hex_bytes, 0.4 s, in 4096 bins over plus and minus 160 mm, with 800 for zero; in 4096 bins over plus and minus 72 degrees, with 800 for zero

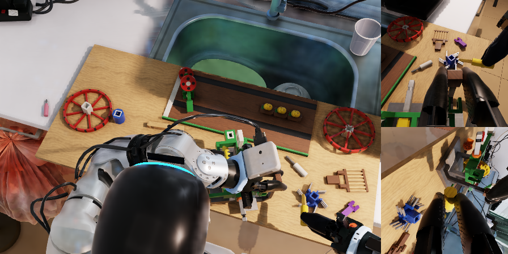R 217 761 216, -68 49 55, -48 -86 17, 13. L 161 715 276, 86 50 9, 11 -1 -99, 16. Camera 860, 0 88 47, 100 0 0

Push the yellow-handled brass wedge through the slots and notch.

98295599B54290785AFFF800800800800800800FFF
